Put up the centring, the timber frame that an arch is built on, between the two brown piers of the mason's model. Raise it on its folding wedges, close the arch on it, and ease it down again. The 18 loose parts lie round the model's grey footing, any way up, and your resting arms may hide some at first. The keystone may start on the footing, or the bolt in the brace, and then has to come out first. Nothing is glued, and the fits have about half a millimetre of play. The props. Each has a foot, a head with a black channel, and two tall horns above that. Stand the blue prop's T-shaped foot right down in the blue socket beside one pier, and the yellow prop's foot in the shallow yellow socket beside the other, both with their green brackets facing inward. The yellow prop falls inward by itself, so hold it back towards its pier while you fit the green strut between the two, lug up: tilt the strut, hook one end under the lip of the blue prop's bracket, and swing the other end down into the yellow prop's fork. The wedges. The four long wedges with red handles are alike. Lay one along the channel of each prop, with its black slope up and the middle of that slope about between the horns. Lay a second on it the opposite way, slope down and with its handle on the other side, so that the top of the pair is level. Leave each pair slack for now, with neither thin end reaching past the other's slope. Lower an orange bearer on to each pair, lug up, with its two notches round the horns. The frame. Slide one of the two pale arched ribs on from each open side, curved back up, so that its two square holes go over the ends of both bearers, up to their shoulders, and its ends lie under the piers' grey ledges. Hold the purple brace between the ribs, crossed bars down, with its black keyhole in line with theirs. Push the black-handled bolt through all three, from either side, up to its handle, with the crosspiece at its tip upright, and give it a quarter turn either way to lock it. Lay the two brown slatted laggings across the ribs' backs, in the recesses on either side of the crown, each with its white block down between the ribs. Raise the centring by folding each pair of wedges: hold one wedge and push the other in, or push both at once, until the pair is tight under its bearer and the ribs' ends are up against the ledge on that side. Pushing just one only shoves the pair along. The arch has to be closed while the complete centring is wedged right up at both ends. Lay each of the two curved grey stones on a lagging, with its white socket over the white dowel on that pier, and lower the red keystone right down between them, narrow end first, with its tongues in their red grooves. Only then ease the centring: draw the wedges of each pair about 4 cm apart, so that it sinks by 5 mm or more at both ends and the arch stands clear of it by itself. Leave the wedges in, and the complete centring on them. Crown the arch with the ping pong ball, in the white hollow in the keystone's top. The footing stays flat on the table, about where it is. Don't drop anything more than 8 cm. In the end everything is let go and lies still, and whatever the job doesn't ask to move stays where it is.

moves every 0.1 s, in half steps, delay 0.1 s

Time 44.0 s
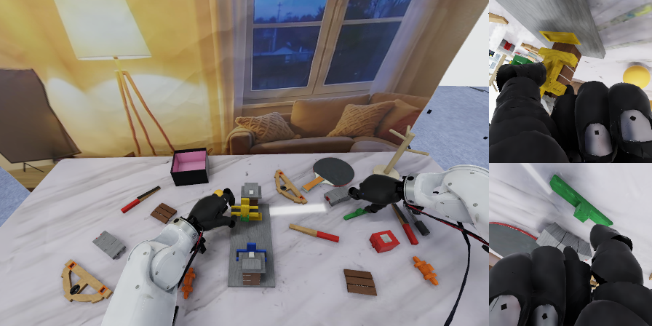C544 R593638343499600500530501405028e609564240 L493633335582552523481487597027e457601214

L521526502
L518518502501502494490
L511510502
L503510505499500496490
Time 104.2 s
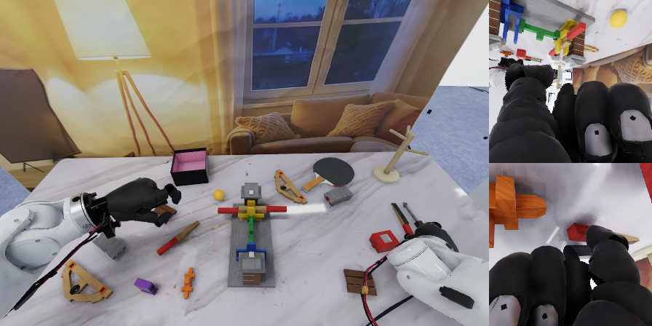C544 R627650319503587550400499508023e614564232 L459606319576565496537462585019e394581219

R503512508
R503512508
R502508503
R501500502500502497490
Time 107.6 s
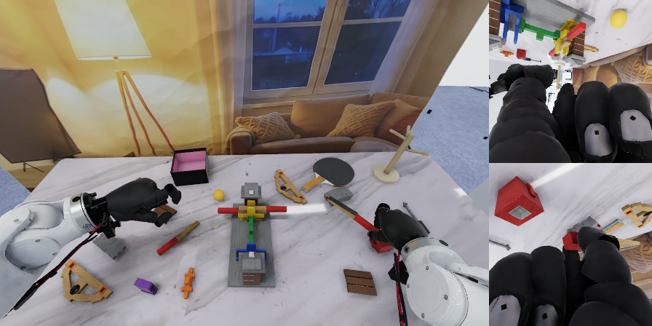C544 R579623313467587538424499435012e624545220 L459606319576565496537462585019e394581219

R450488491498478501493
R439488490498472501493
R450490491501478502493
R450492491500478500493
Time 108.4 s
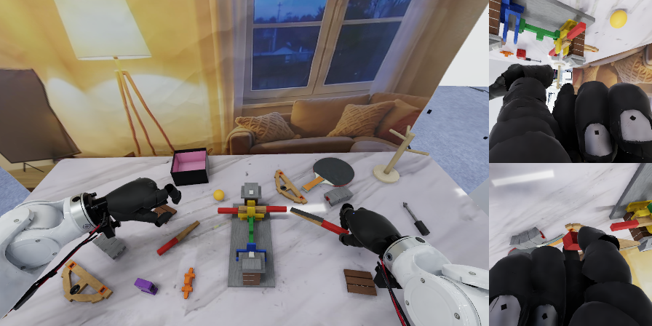C544 R558619310456587524450499413012e624544221 L459606319576565496537462585019e394581219

R447498491498478501493
R450500491498478501493
R436504489500470500493
R451506493500478500493
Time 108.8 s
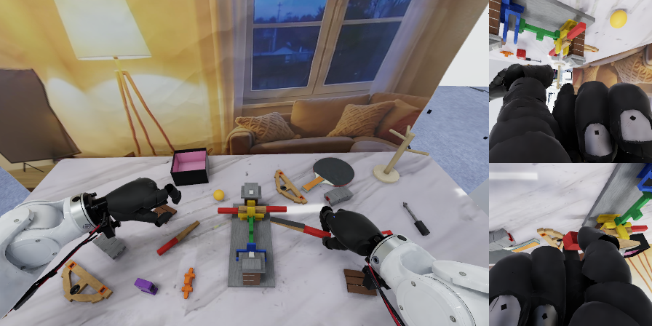C544 R547619308452587516465498406012e624545223 L459606319576565496537462585019e394581219

R454510494498480501493
R448514493500476500493
R451512493500478500493e489522515
R462514495498482501493e491522511
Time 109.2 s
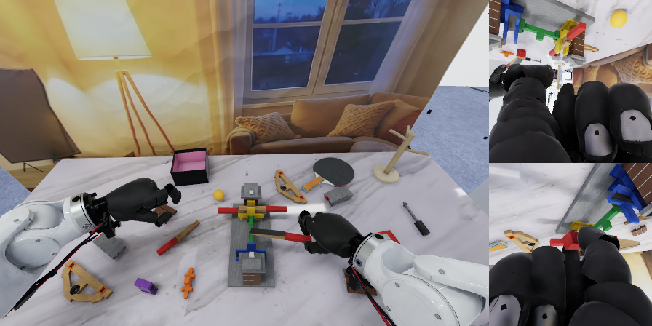C544 R536620306450586508482498402012e622547228 L459606319576565496537462585019e394581219

R469514498498486501493
R475514496499488498493
R479510498500490500493
R486508498500494500493
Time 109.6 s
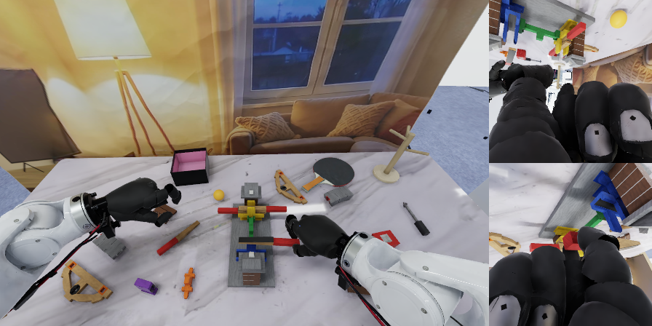C544 R529622305449586502493498400012e620551230 L459606319576565496537462585019e394581219

R494512499
R496516498500498500493
R497518500
R496520498497498500493
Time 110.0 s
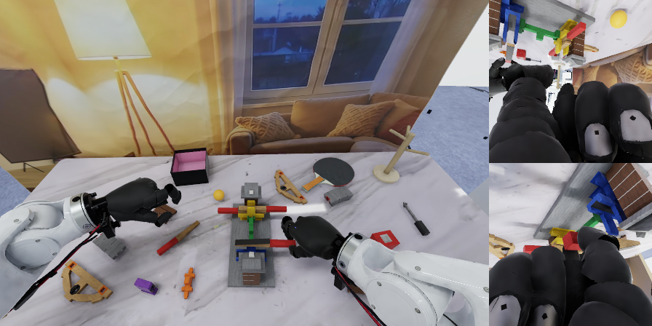C544 R528624305449586502494498400012e619552231 L459606319576565496537462585019e394581219

R496518498
R498512497
R499508498
R499504498
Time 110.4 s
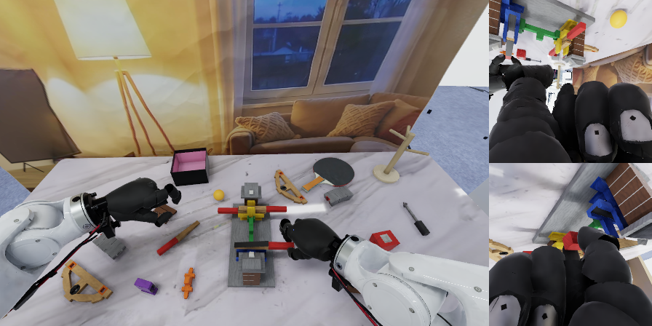C544 R527626305449586500495497400012e619553232 L459606319576565496537462585020e394581219

R502504499
R500504497
R500504497
R502504499
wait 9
R498500501501498502493
R500500503
R501506502
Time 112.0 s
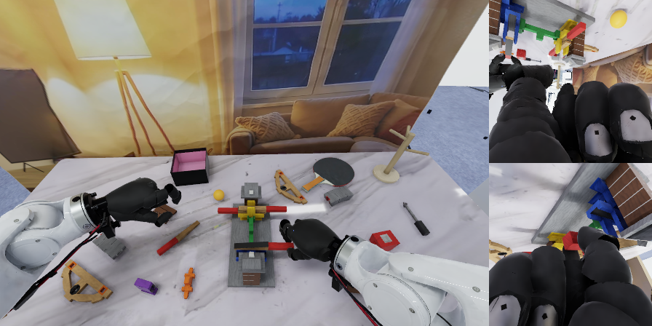C544 R527627305449586500496498400012e618553232 L459606319576565496537462585020e394581219

R500508500
R499510498
R500508500
R498510501
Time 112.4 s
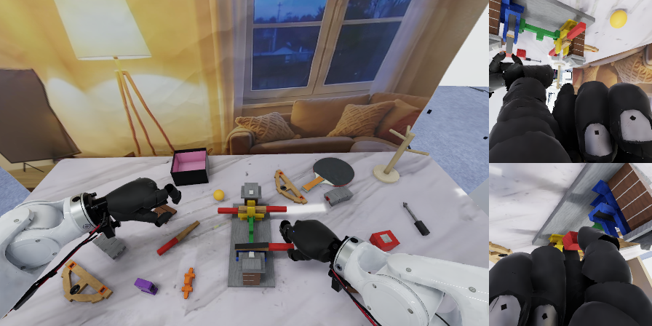C544 R528628305449586500496498400012e618553232 L459606319576565496537462585020e394581219

R498514501
R499512498
R499512498
R500512500
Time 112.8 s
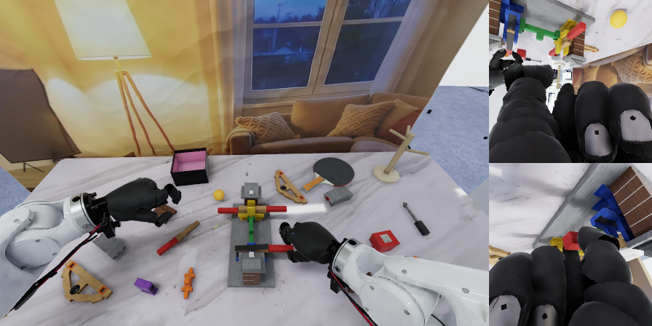C544 R528630305449586500496498400012e618554233 L459606319576565496537462585020e394581219

R500510500
R500512500
R497512500
R499512498
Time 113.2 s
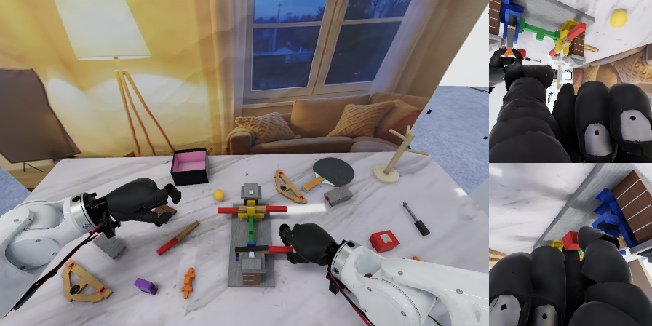C544 R528633305449586500496498400012e617556233 L459606319576565496537462585020e394581219

R500512500
R500514500
R499510498
R497510500
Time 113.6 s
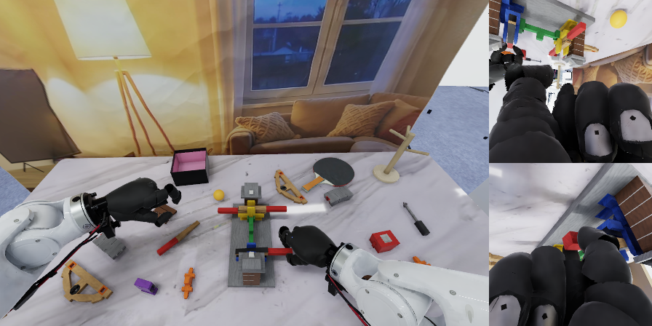C544 R528635305449586500496498400012e616557234 L459606319576565496537462585020e394581219

R498514501
R500512500
R500512500
R497512500
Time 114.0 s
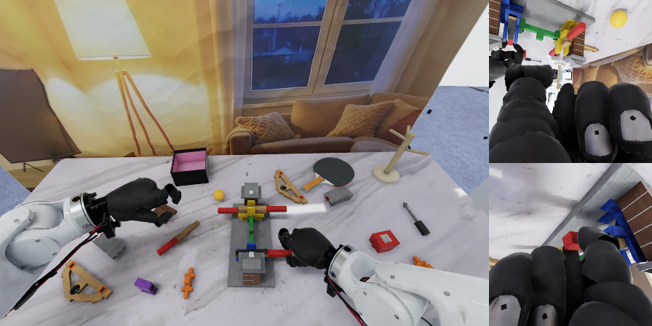C544 R528637305449586500496498400012e616558234 L459606319576565496537462585020e394581219

R499512498
R500506500
hold
hold
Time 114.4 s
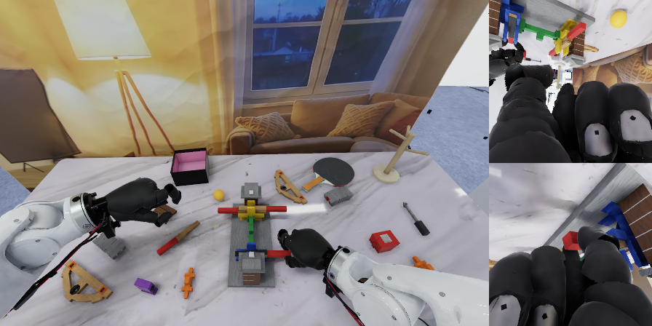C544 R527639306449586501496498400012e615559235 L459606319576565496537462585020e394581219

hold
R500502497500500500514
R500502497500500500505
hold
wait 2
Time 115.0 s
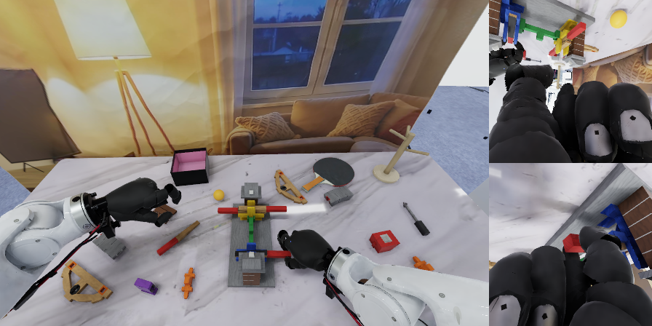C544 R527639305449586500496498400014e615559235 L459606319576565496537462585020e394581219

hold
hold
R500500503500500500511
R501500502500500500511
R500498500
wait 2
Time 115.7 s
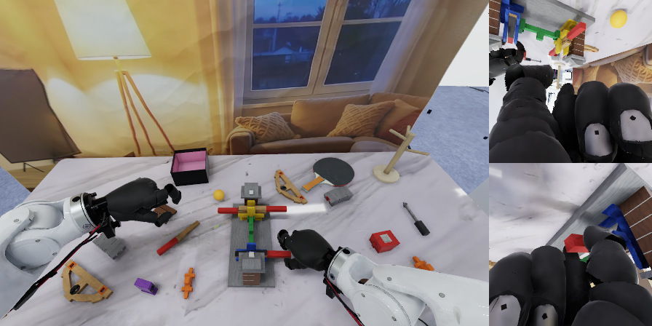C544 R528639305449586500496498400020e615558234 L459606319576565496537462585020e394581219

hold
R503492500
R507484500
R511476502
R511472502
R518464502
